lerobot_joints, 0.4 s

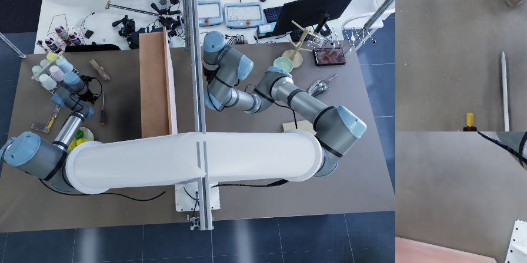R joints 52 -11 115 -163 123 123, 401 -93 553, -1 -1 -100, -97 -24 1, 48. L joints -67 -103 -73 -117 -131 -32, 586 647 52, 0 0 -100, -2 -100 0, 6. Camera -170 -5 1633, 31 -1 -95, -6 -100 0
{"right_j1.pos": 52.3, "right_j2.pos": -11.2, "right_j3.pos": 115.0, "right_j4.pos": -162.6, "right_j5.pos": 123.1, "right_j6.pos": 123.2, "right_grip.pos": 55, "left_j1.pos": -66.6, "left_j2.pos": -103.4, "left_j3.pos": -73.1, "left_j4.pos": -117.1, "left_j5.pos": -131.3, "left_j6.pos": -32.0, "left_grip.pos": 7}

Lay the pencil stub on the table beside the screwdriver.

{"right_j1.pos": 52.3, "right_j2.pos": -11.2, "right_j3.pos": 115.0, "right_j4.pos": -162.6, "right_j5.pos": 123.1, "right_j6.pos": 123.2, "right_grip.pos": 55, "left_j1.pos": -65.6, "left_j2.pos": -104.0, "left_j3.pos": -70.3, "left_j4.pos": -120.1, "left_j5.pos": -130.9, "left_j6.pos": -33.4, "left_grip.pos": 0}
